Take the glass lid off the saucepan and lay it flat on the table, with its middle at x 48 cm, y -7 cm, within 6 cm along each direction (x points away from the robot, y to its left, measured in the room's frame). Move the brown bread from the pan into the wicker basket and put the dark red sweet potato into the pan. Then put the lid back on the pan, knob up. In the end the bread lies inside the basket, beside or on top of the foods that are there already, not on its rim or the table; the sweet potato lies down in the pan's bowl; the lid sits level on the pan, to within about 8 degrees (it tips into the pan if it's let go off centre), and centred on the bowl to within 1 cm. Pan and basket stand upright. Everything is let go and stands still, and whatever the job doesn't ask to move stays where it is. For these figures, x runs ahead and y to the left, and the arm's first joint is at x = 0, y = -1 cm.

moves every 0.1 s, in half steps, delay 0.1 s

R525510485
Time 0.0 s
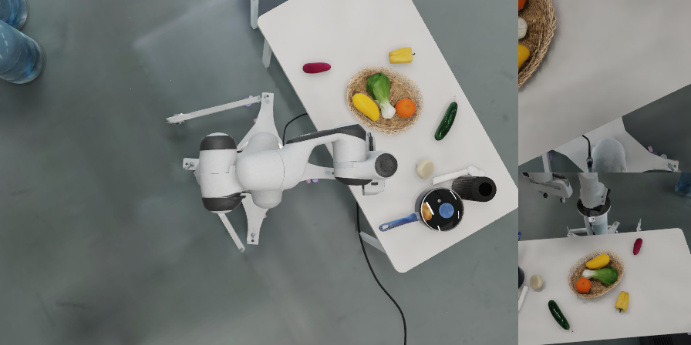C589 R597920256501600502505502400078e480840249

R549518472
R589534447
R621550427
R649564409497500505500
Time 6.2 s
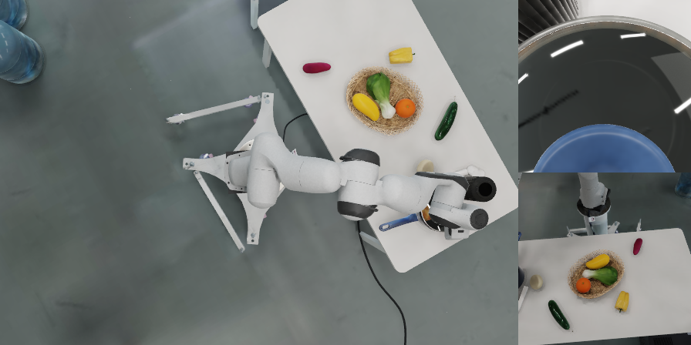C589 R687973212499600501504501400068e583872240

R505504498498502499494
R502502496498500499489
R502502496498500499494
R499502497500500500494
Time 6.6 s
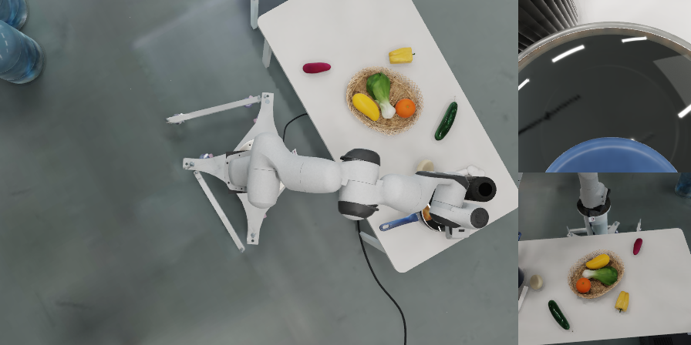C589 R688973212500600501503501400058e583873241

R499502497500500500494
R499502497500500500504
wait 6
R499480497
R499458497
R482426509500504500500
R467396524500506500500
R418400556502518501500
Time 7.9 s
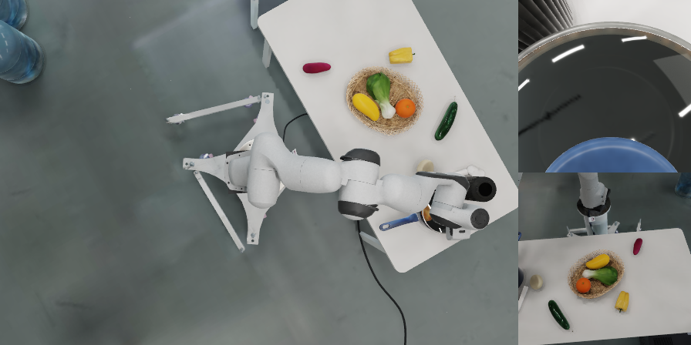C589 R689972211501600500502500400058e582871241

R366412587503528504500
R320436609505536504500
R295454620503538504500
R279462621503538504500
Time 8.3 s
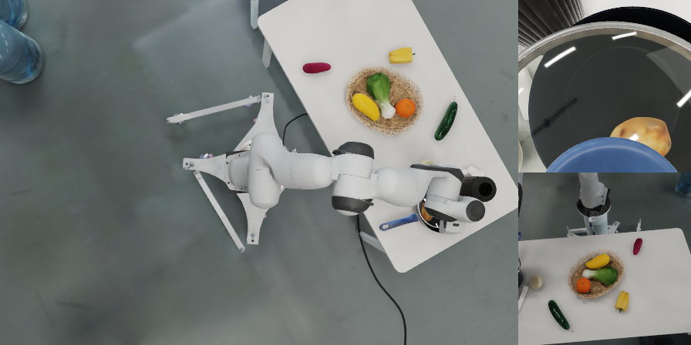C589 R676964222501600499485500401058e572858246

R273464620502540501500
R288488608500540500500
R304510597500540500500
R344550572500538500500
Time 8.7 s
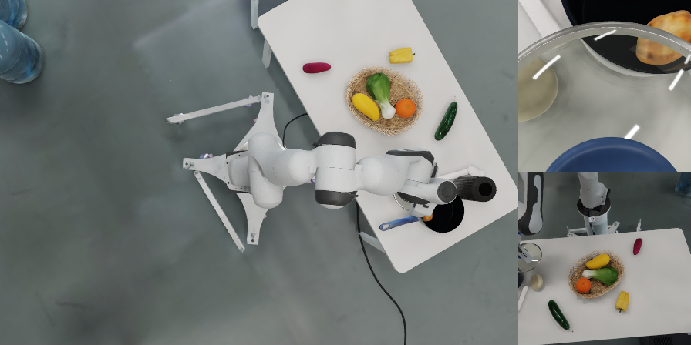C589 R651965237500600500464500407058e559847252

R383584551500534500500
R421598531500530500500
R448604522501526498500
R471594519503518499500
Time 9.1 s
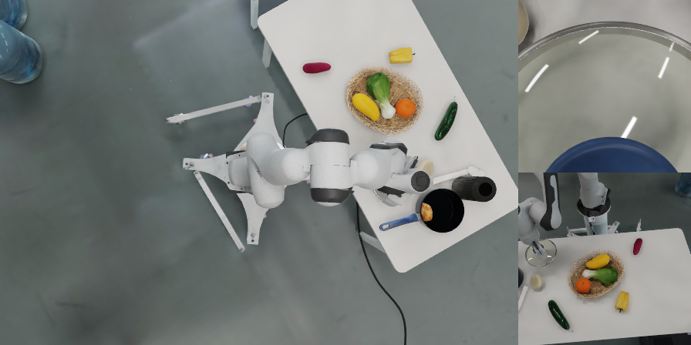C589 R639977241500600499450499413058e557845253

R482584520502510501500
R488562521
R493542519
R499524517
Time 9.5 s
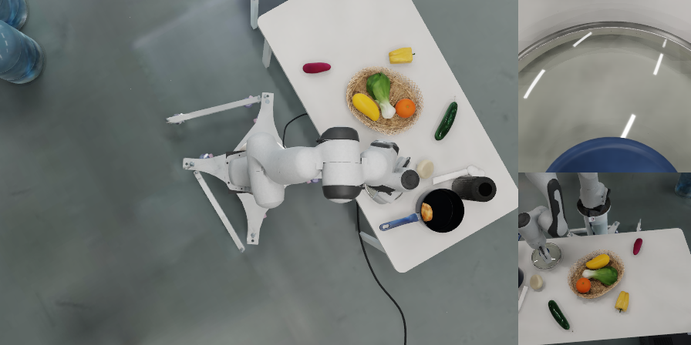C589 R636992242499600498445498417058e566851255

R501514516
R499506517
R494506517
R492504516
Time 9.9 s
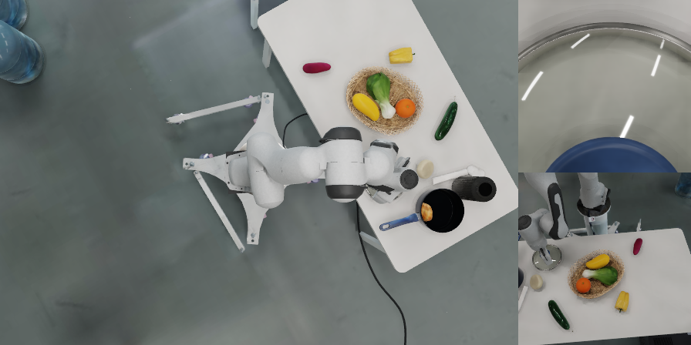C589 R637993242500600498444498417058e568853255

R492504516
R492504516
R492504516
R490504515
R490504511
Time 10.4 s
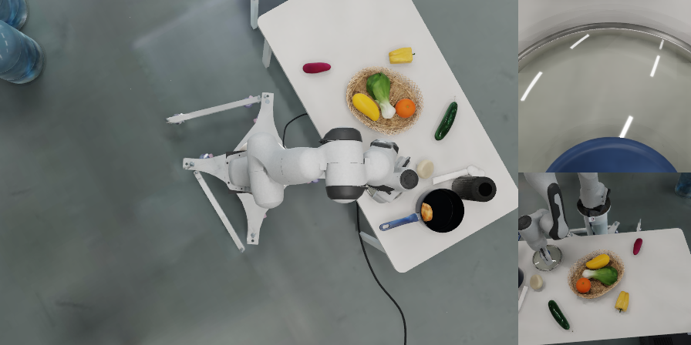C589 R637994243501600499444499417058e568853255

R491502509
R491502505
R490502502
R491502500
